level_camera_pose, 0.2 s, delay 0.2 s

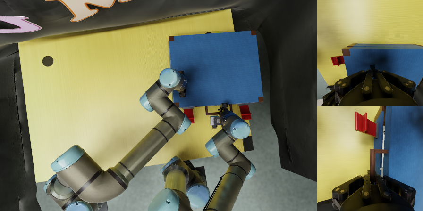R 322 1296 16, -2 97 25, -7 -25 96, 14. L 130 1230 147, 30 95 3, -8 0 100, 1. Camera 1379, 0 100 4, 100 0 0
R581824254498597525493475596014 L533807287530595503492500600001

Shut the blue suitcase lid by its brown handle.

R580824259498597526493474596000
